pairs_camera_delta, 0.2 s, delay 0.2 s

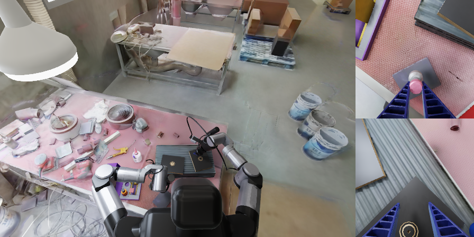R 133 244 1226, -45 39 80, 50 -64 59, 45. L -119 436 1059, -13 45 88, 91 -30 29, 20. Camera 1234, 2 -66 -75

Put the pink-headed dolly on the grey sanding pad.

R: position x=+0 y=-1 z=+1 rotation rx=+0.1 ry=+0.0 rz=+0.2 grip=+1 | L: position x=+34 y=+21 z=+14 rotation rx=-0.2 ry=+10.6 rz=+11.7 grip=-15
